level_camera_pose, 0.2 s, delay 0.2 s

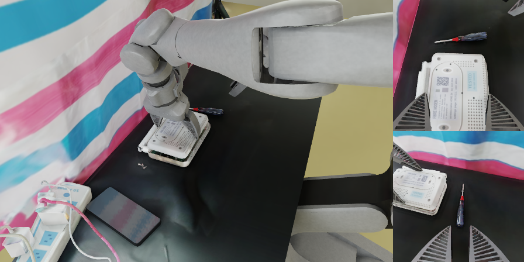R 106 568 873, -52 85 7, 13 0 99, 29. L -52 613 748, 12 91 39, 92 4 -38, 102. Camera 664, 0 64 77, 100 0 0
R527642468448585507513500599029 L487653437512591539592504462102

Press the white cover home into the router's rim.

R527642468448585507513500599030 L487655437512592538592504462096
